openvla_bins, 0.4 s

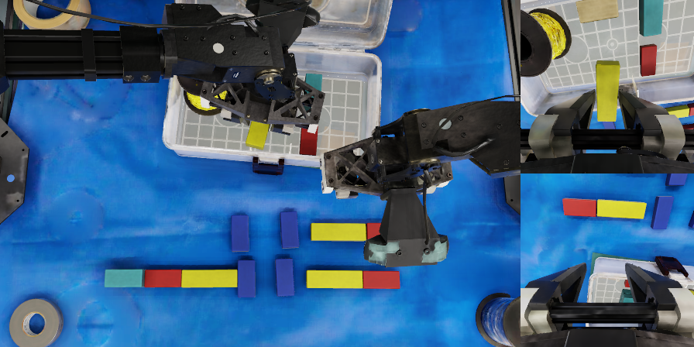R 148 11 682, -4 22 98, -100 5 -5, 51. L 2 -76 709, -1 21 98, 97 24 -4, 26. Camera 787, 0 -21 -98

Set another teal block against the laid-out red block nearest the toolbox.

143 90 135 129 130 133 206 111 151 124 129 136 167 58
